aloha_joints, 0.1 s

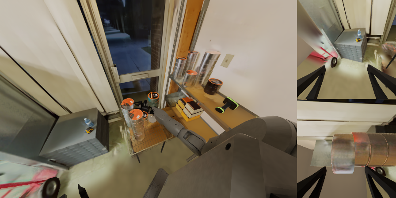R joints -2 -18 -9 76 -101 -33 10, 672 -374 -61, 94 35 -1, -1 -1 -100, 85. L joints -30 15 0 -133 -4 35 0, 444 249 37, 93 0 -38, -11 -95 -28, 89. Torso joints -135. Base. Head -51 43. Camera 180 -6 601, 46 -56 -68, -77 -63 -1
[-0.525, 0.256, -0.001, -2.318, -0.072, 0.617, 0.003, 0.99, -0.042, -0.306, -0.165, 1.324, -1.761, -0.584, 0.171, 0.95, -0.135, 0.000, 0.000, 0.000, -0.882, 0.756]

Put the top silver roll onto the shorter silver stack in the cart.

[-0.525, 0.256, -0.001, -2.318, -0.072, 0.617, 0.003, 0.99, -0.020, -0.307, -0.183, 1.373, -1.788, -0.590, 0.125, 0.95, -0.135, 0.000, 0.000, 0.000, -0.881, 0.757]
